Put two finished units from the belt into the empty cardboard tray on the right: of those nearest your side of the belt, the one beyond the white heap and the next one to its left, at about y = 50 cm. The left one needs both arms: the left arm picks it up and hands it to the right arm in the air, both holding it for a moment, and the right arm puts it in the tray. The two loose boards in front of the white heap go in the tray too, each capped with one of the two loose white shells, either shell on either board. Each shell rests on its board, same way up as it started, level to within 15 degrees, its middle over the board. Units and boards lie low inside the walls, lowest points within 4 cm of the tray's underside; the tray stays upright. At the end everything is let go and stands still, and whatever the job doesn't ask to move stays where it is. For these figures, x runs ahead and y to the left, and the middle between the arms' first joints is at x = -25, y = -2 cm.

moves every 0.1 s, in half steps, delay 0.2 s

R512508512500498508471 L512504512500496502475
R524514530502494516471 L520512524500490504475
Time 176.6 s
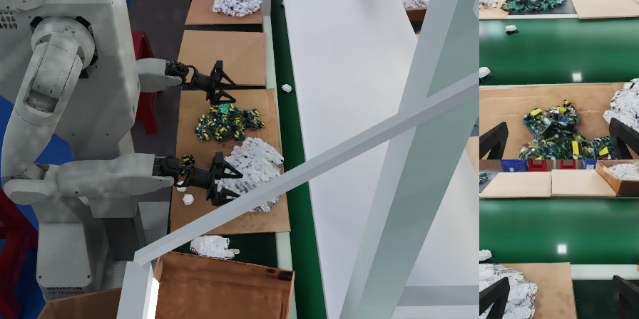C546 R505800506595532500500499400089e346796512 L499810628592539498498501400089e341795624

R539518544502492522483 L534514538500486506487
R547516549500492526500 L541516546500484506500
R549518551500490528500e588526489 L543516546500482506500
R551516551500490526500e590524489 L543516544498482506500
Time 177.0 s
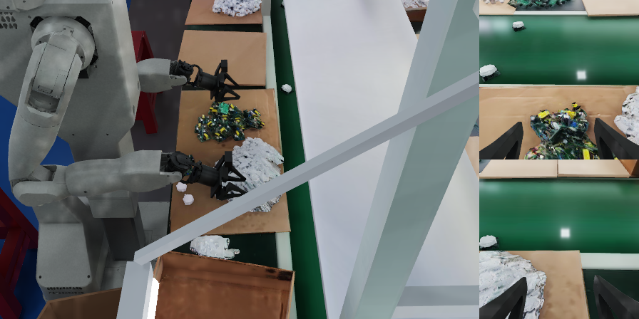C546 R508806512589546503503500400058e352799512 L504811633591542503503501400063e346797622

R551518547498490526500 L544516542496484506500e556518503
R549522547498492524500 L543516546498484506500e556516511
R534504532500494514500 L526510530502492504500
R534510528496492520500e625472277 L526508532500490504500
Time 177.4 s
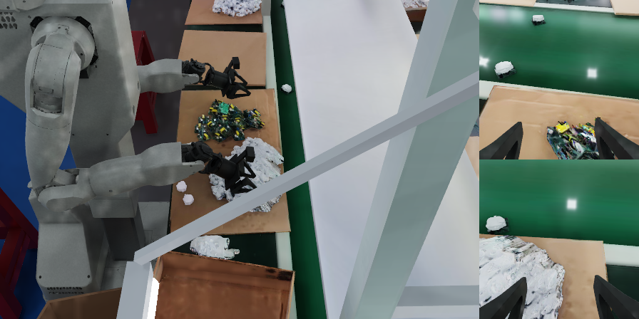C546 R516812522577564507509500400058e369803508 L512815641588546513515499401063e356801620

R542526530492490532500e665454270 L532516540500486508500
R549542553492486542500e706436282 L539522548498482508500
R561544557489484550500e740422305 L547512545498482504500e562512505
R567552551483484556500e760408331 L544516540496484506500e560508509
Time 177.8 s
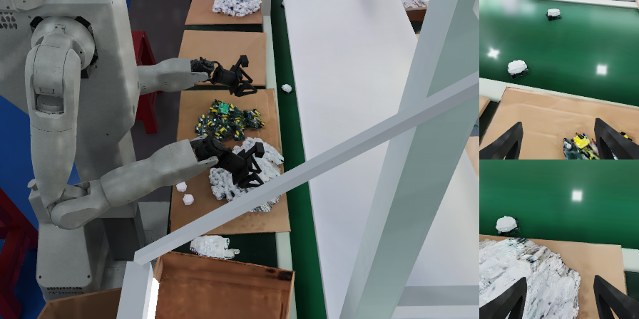C546 R521814529572568510512502401058e381802491 L518817649584549520523501403063e365803621

R571560549479484562500e772394361 L541520544498486508500
R575568553477484564500e779382387 L539522548498482506500
R579572553475484568500e789370413 L541522546498482506500
R585576553473486568500e795358433 L540528534496484508500e560502505
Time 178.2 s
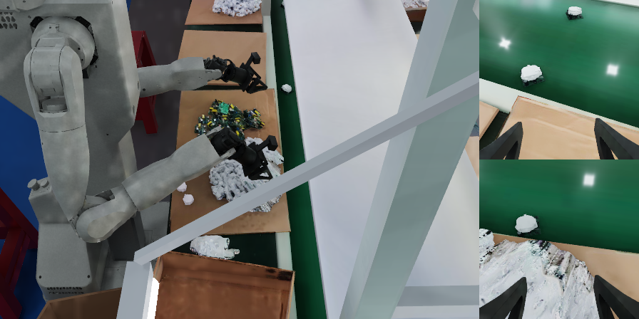C546 R527817539562577515518504402058e401798478 L527820658580553529534500406063e378805621

R591578555471486568500e801344451 L540530534496484506500e558500513
R595578553471488564500e788346477 L536530536498486506500
R595576545471492560500e772350495 L528528536498486506500
R596570537471494556500e754354507 L522522526498488504500
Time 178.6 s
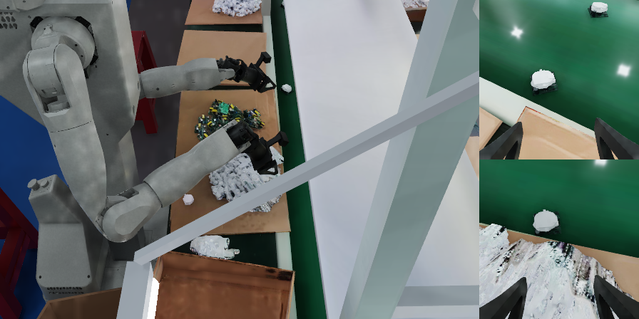C546 R531823549550585518525505403058e419792473 L535826665573557536545500410063e389805621

R588558521471496548500e728358503 L512514510498494502500e516498514
R586548513474498540500e708364508 L508516506498496502500e508500520
R582540507476500534500e686370510 L508516512500496502500
R578532501478502528500e666378512 L504518526500492504500
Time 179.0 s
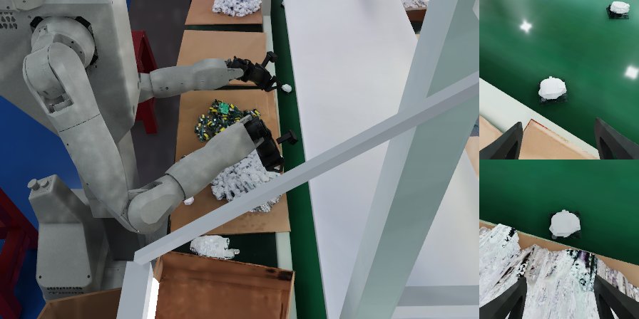C546 R535830556537591516529505404058e435785473 L539829669570559540550499414063e396805621

R572522499482504522500e644386512 L506512516
R566514499486504516500e624398513 L508508508500496500500e510498514
R560506499488504512500e606408513 L504510508500496502500e506498516
R552500503492504508500e586420513 L502514512500496504500
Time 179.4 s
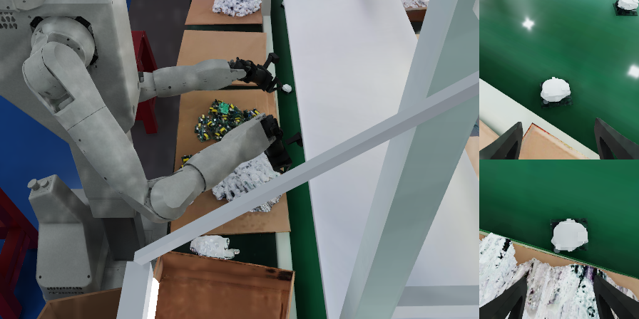C546 R539835558527596511530502405058e450775474 L541831672568560542553499415063e398804623

R544496509496502504500e570434515 L504512512
R532488512e544458512 L502508508
R520480512 L498506504
R506486510 L496504504
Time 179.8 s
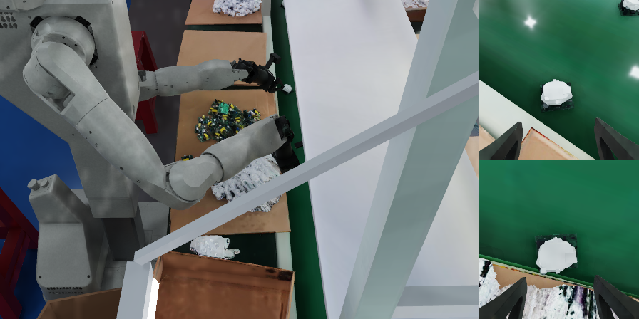C546 R546838557522597505528499404058e462765475 L542833673567561543554499416063e400804624

R494502510 L498504504
R492504510 L498504504
R496500510 L498502502
R498498508
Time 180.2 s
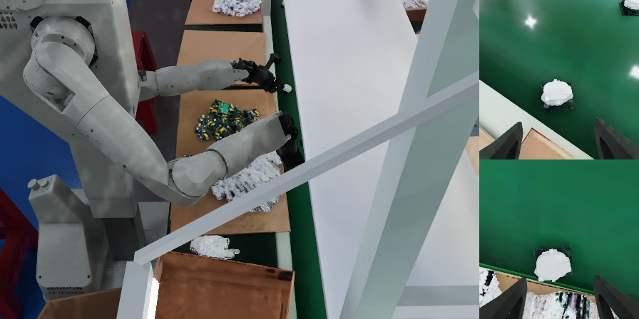C546 R548836557523597505528499404058e464762475 L542833673566561543554499416063e400804624

R498498506
R500498504
hold
hold
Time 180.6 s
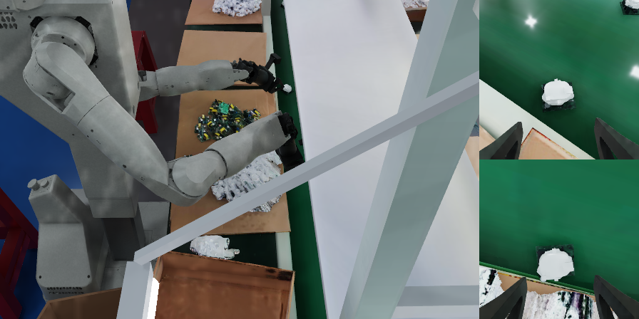C546 R548836558523597506528499404058e464763476 L542834674566561543555499416063e401804624

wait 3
R498506502496492508500 L514522506500490500500
R496514504494482516500 L526544514500480500500
R502526508494484514500e536466522 L536546512498484500500
R512526506496490508500e538462522 L542534506498494500500
R522514500 L532520512e532494520
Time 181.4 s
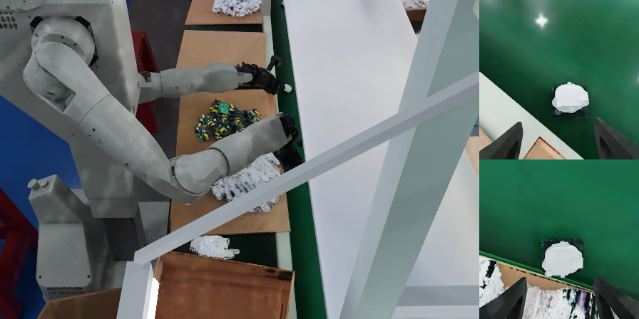C546 R545840559514599505536500407058e466762478 L544839678562561549562500422063e405803623

R520510498 L524514514e520494526
R510512498e518476504 L514504516
R502510500e524466502 L506504512
R506498500500500498494 L504502504500500500494
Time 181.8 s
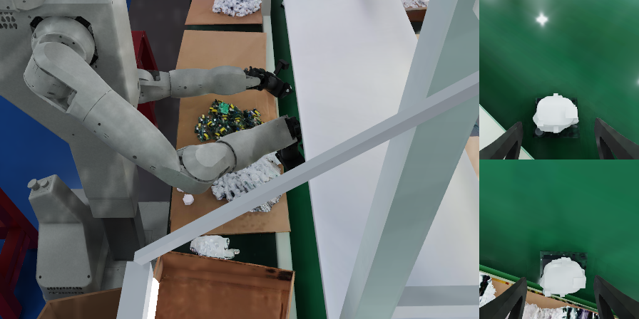C546 R547844560512599505538500408058e471757481 L550843679561562549563499423063e411802624

R510492498500500498494 L504502500500500498494
R506496498500500500488 L504498500500500498488
R502498498500500500488 L502498500500500500488
R502500498498500500488 L502498500500502500488
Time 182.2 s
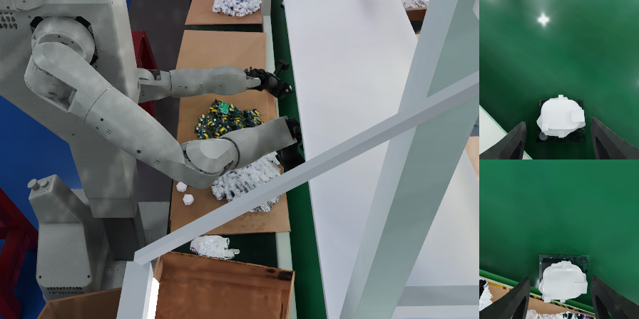C546 R548845560513599505539499408051e473753481 L550845680561561550564499423055e412802625

R502500498498500500488 L502498500500502500488
R502498500500500500488 L502498500500500500488
R500500500500500500488 L500500500500500500488
R500500500500500500494 L502498500500500500494
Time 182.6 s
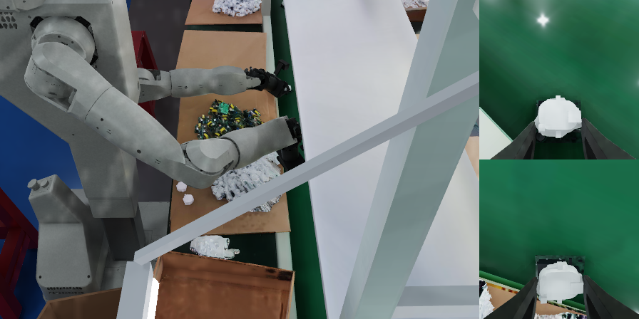C546 R548845560513599504539499408039e473754481 L550844680561561550563499423039e412802625

R500500498500500500494 L500500500500500500494
R512496498500500500494 L500470498500500500494
R522496500500500500504 L500446500500500500504
R524496500 L502434502
